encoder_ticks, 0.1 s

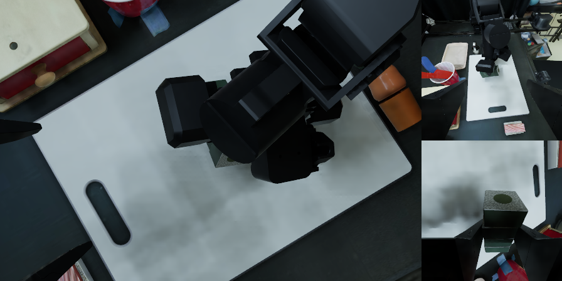R joints 2 105 73 -34 7 -62, -54 -37 64, 4 42 -90, 33 85 41, 34. L joints 0 71 77 -47 0 -1, -48 110 285, -11 -75 -65, -99 13 1, 86. Camera -107 15 702, 7 -5 -100, -53 -85 0
2067,3238,2875,1666,2122,1346,34,2047,2854,2925,1515,2050,2042,86

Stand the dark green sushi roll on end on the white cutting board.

2060,3210,2824,1755,2086,1423,27,2047,2854,2925,1515,2050,2042,86
